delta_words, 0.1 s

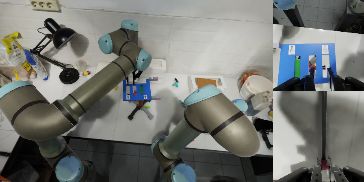R 548 1019 485, 1 96 28, -100 -1 7, 13. L -19 718 548, 1 97 -25, -100 0 -3, 27. Camera 1053, 1 83 56, 100 -2 0

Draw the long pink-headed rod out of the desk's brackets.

R down 2 tipaway 0 close 13 L tipaway 0 open 1
